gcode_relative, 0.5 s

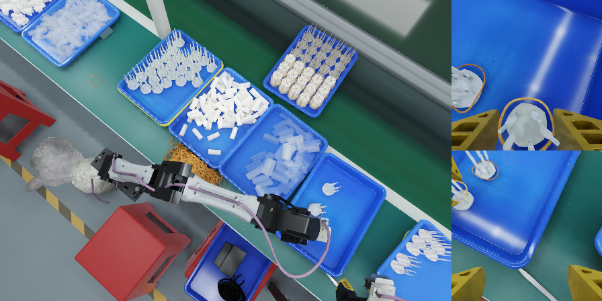R 189 -362 160, 55 32 -77, 50 -87 0, 62. L 238 -194 71, 28 -57 -77, -89 -45 0, 41. Camera 92 3 947, 21 16 -96, 62 -78 0

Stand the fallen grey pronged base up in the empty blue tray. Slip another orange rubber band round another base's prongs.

T1 G91 G1 X0.0 Y0.0 Z0.0 A0.0 B0.0 C0.0 S62.5
T2 G91 G1 X-0.3 Y0.4 Z-0.2 A0.0 B0.0 C0.0 S37.7
